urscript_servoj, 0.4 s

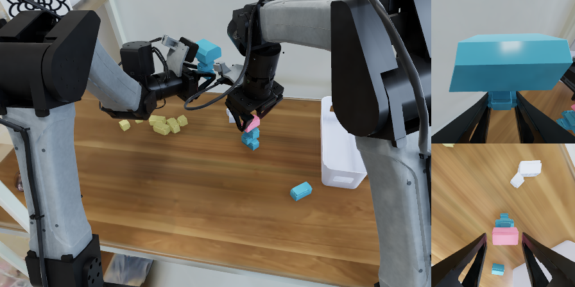R joints 29 125 105 -62 -3 -19, 396 1 84, 10 12 -99, 74 -67 0, 58. L joints 0 119 57 46 41 10, 510 118 124, 73 -65 -21, -67 -74 0, 39. Camera -109 -23 539, 68 15 -72, 14 -99 -7
servoj([0.5087, 2.1755, 1.8325, -1.0752, -0.0523, -0.3267]) # right
rq_move(105) # right
servoj([-0.0034, 2.0700, 1.0007, 0.7960, 0.7098, 0.1804]) # left
rq_move(155) # left

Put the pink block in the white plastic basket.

servoj([0.5055, 2.1754, 1.8171, -1.0655, -0.0493, -0.3119]) # right
rq_move(139) # right
rq_move(167) # left
